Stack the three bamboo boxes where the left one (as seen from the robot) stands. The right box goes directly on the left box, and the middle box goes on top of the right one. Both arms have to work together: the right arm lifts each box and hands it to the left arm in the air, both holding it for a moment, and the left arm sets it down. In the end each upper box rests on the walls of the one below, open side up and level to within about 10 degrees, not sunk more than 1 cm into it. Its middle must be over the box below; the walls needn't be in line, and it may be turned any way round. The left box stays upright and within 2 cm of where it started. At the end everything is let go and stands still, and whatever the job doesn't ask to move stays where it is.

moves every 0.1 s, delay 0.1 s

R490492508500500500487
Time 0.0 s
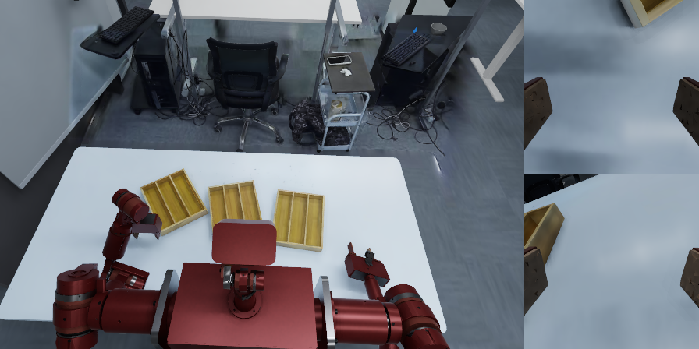C555 R604791366502540592595529485074e594764229 L399788370499600500600501499074e384769327

R477485514499499501487
R472480517
R472480518
R482489511
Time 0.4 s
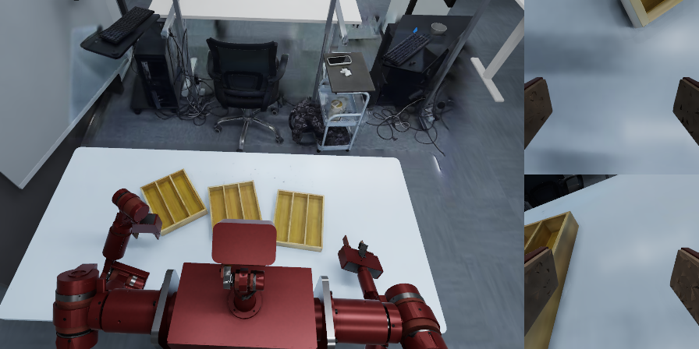C555 R596785372502541591595529485062e584767235 L399788370499600500600501499074e384769327

R493497503e489500503
R498501499
R498502498
R498502498
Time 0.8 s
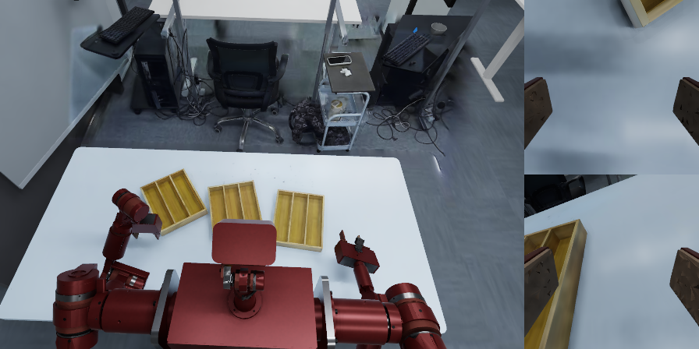C555 R594782375502540592595529485062e578768239 L399788370499600500600501499074e384769327

R498502499
hold
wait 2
R498502501500500499500e496500502
R492506505497499497500e491503509
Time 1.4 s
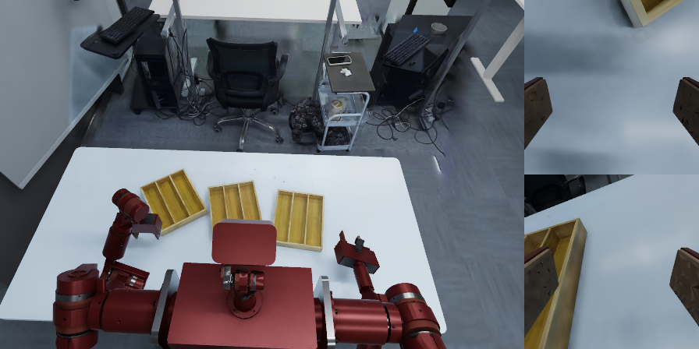C555 R593783374502541591595529485062e577769241 L399788370499600500600501499074e384769327

R486511510494498496500e485508520
R481514515492496494500e480510529
R478515517489496493500e475510537
R477513518488497493500e472508542
